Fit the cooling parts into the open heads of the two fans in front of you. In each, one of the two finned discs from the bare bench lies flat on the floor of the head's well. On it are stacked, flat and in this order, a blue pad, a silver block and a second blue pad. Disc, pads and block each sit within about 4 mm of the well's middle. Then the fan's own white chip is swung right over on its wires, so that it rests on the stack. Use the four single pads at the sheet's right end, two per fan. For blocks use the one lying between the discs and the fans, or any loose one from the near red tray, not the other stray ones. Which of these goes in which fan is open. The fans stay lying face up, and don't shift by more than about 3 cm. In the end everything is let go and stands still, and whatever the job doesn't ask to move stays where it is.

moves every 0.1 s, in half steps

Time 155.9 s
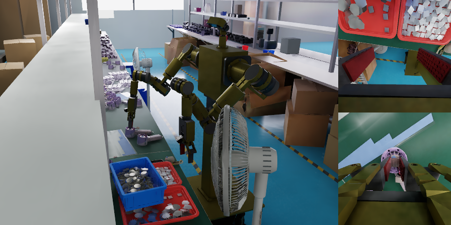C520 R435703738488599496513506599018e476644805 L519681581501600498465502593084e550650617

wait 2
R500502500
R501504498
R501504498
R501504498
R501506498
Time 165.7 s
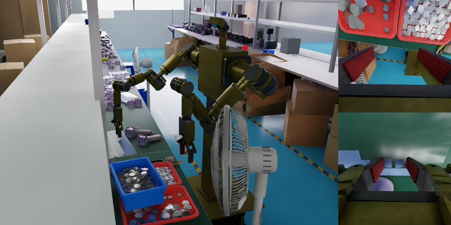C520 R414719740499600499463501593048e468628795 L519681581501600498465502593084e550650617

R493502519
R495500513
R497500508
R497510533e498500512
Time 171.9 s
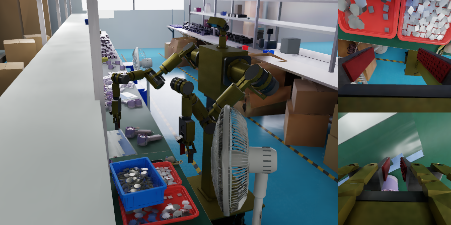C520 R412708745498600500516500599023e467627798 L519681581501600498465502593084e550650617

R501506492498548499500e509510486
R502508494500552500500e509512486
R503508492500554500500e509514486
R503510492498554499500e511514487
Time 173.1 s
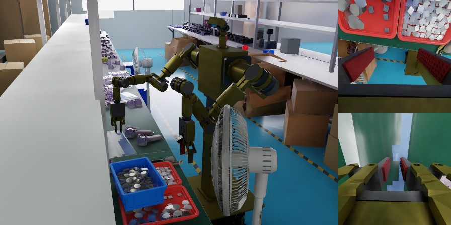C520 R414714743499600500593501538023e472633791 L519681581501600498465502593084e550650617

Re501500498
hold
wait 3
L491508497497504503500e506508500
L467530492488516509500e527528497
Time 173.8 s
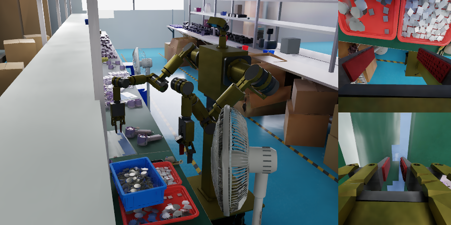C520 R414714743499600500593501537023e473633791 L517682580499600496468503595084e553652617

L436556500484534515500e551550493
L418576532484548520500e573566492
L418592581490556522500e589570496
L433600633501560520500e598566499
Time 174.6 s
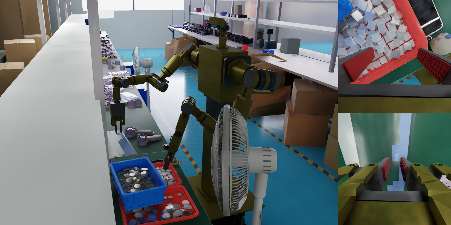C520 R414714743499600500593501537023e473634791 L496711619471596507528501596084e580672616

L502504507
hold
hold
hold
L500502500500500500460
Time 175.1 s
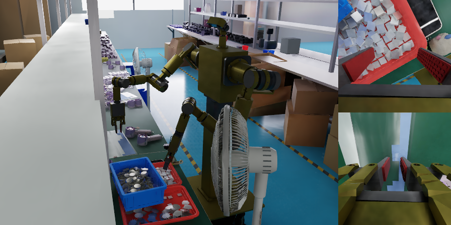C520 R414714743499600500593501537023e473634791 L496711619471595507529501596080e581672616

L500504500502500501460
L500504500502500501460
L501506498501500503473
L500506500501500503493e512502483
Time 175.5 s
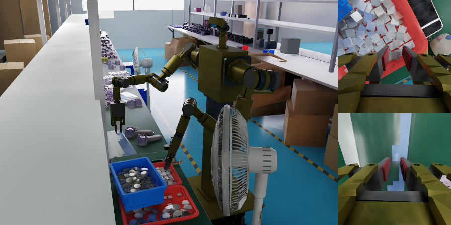C520 R414714743499600500593501537023e473634791 L495712619470595508528501596029e583673616

L502504501e509500480
L503504499
L501504498
L500504500
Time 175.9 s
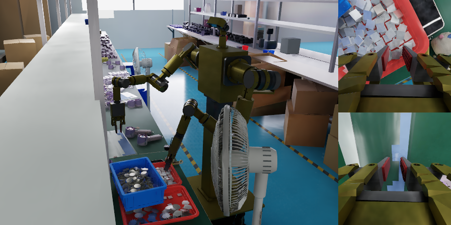C520 R414714743499600500593501537023e473634791 L496712619469595508528501596029e584673614

L500504500
L500504500
L500504500
hold
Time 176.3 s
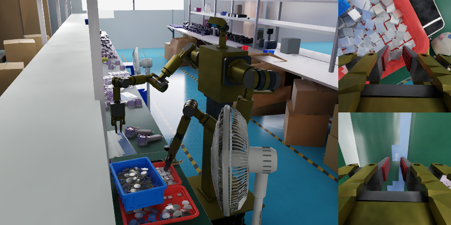C520 R414714743499600500593501537023e473634791 L496713619469595508528501596029e584673614

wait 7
L500502500
L502504501500502500500
L502506501
L500506500500504500500
L500504500
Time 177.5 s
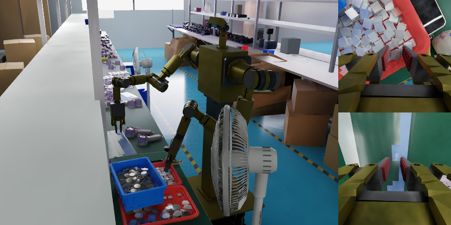C520 R414714743499600500593501537023e473634791 L496714619469595509530501595029e585673613

L501504498
L501504498
L503506499
L502506501
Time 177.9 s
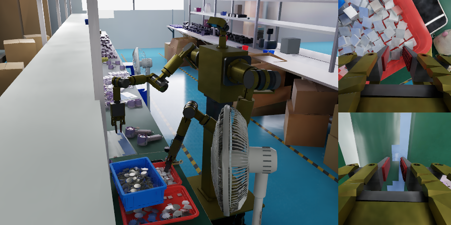C520 R414714743499600500593501537023e473634791 L496715619469595509530501595029e586673613

L500504500
L500504500
L500500500
L500500500
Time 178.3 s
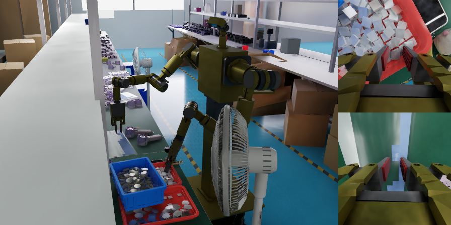C520 R414714743499600500593501537023e473634791 L496715619469595509531501595030e586673613

L500500500
L502498501
L503496499
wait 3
L499500502500500500495
L499502502500500500495
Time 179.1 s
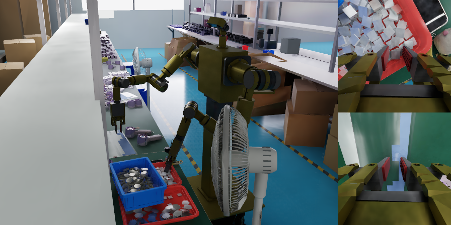C520 R414714743499600500593501537023e473634791 L496715619469595509531501595027e586673613

L500502500500500500495
L500500500500500500495
L500500500500500500495
L500502500500500500495
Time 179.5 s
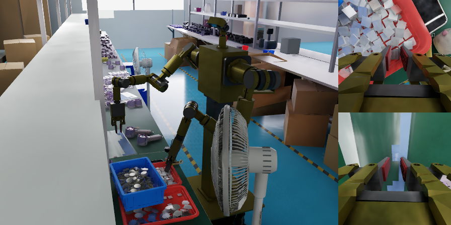C520 R414714743499600500593501537023e473634791 L496715619469595509531501595020e586673613

L500500500500500500495
L500500500500500500495
L500500500500500500495
L500500500500500500508
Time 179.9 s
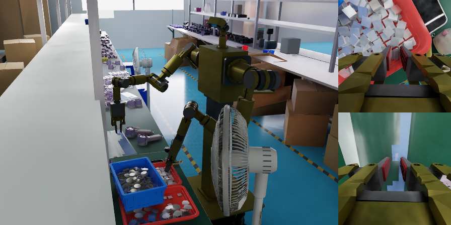C520 R414714743499600500593501537023e473634791 L496715619469595509531501595018e586673613

hold
hold
L500502500
hold
hold
hold
hold
L500498500
L502496501
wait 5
L495482507
L493464513500502500500
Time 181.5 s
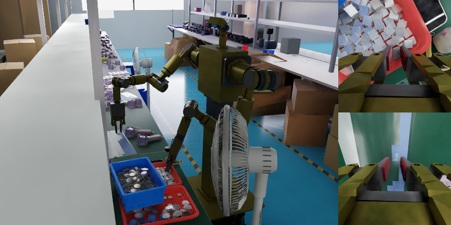C520 R414714743499600500593501537023e473634791 L497713619470595509531501595018e584673613

L477446545501510504500
L464438576502514507500
L459436590504516508500
L457434591504518508500e440472508
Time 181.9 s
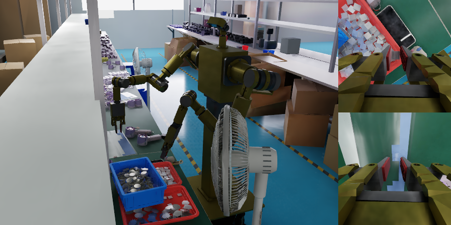C520 R414714744499600500593501537023e473634791 L490700635467593514540501592018e574669618

L457434591502518507500e438468501
L458436587499516508500
L459434590501516509500
L459434590503518510500e439458504
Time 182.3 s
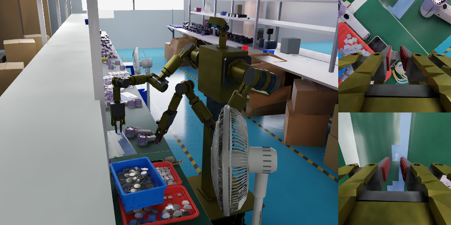C520 R414714744499600500593501537023e473634791 L481687654464591519551502586018e561662621

L459434590501516509500e439450493
L460436583499516508500
L460438581501516509500
L463442578501514509500e448446503
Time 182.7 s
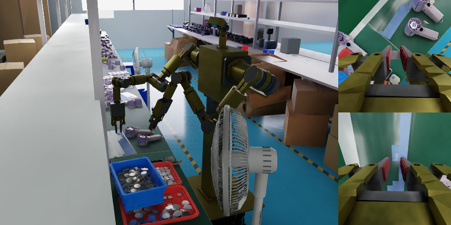C520 R414714743499600500593501537023e473634791 L473674672461589524560504580018e550653623

L480466544501508504500e466464488
L494490506
hold
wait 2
L497506508e501500503
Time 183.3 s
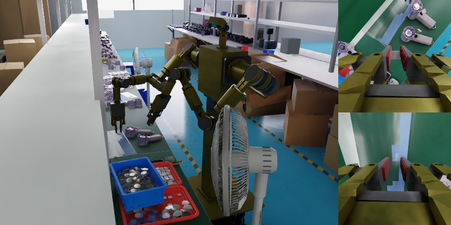C520 R414714743499600500593501537023e473634791 L471671676460588526562505578018e547649622

L483522530501502503500e502504507
L469542557501506504500e505506515
L460562575500508506500e507508522
L458574587501510509500e508510524
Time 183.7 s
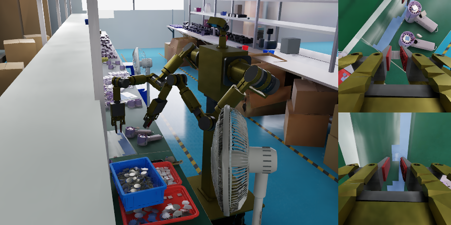C520 R414714743499600500593501537023e473634791 L464681688458586528565508576018e548650625

L463582591501512509500e510510525
L470582585499512508500e508508526
L477574575499512508500e508508524
L485558559499510508500e507506517
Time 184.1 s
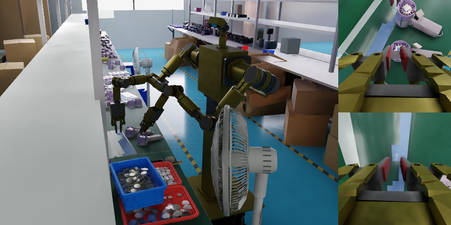C520 R414714743499600500593501537023e473634791 L457697705454583532571512570018e550652630

L494536534498506506500e505504510
L500514513e502502505
L501502504
hold
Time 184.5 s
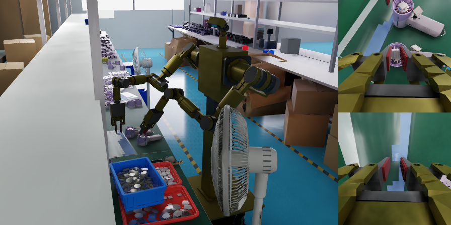C520 R414714743499600500593501537023e473634791 L457700708453582532572514568018e550653631

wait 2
L500502500
L499504502
L499504504
L499504504
L499502504
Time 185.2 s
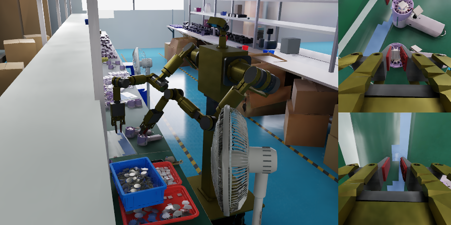C520 R414714744499600500593501537023e473634791 L457701709453582532572514568018e550653631

L499502504
L499504504
L499504502
L499504502
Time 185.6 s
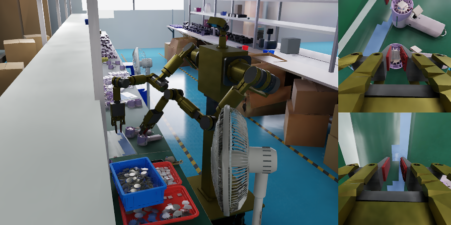C520 R414714744499600500593501537023e473634791 L456702709453583532572514568018e550653632

hold
hold
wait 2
L500500500500500500514
L500500500501500498509
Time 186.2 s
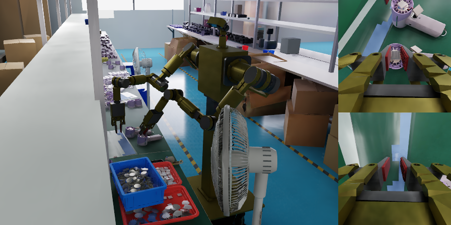C520 R414714744499600500593501537023e473634791 L456702710454583532572514568024e550653632

L500500500500500500506
hold
hold
hold
L504480501
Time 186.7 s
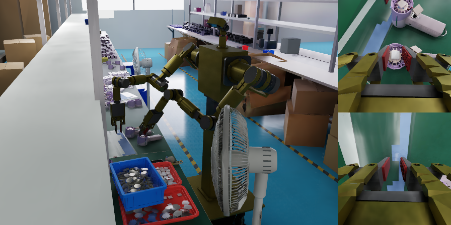C520 R414714744499600500593501537023e473634791 L457702709454583532572514568027e550652632

L506460500
L520444467498498493500
L533436431494496487500
L535430419494494487500
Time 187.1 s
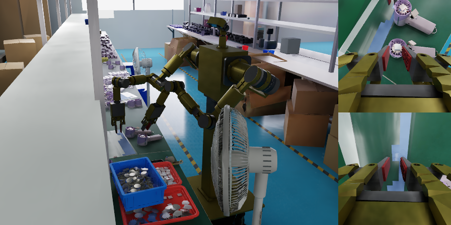C520 R414714744499600500593501537023e473634791 L462690701459586529571511569027e547649629

L537434415494494487500
L537436414494496487500
L537436414492496487500e470458449
L537434414492494487500e467450444
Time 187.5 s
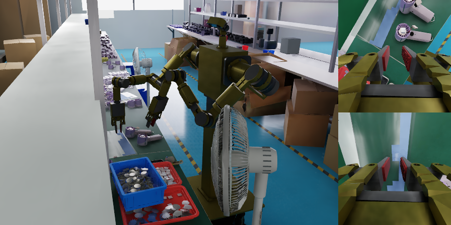C520 R414714744499600500593501537023e473634791 L471677683468592523570507571027e542643621

L537434409491494488500
L533438419493494489500
L531444426493496489500
L517468459496498494500e485466465
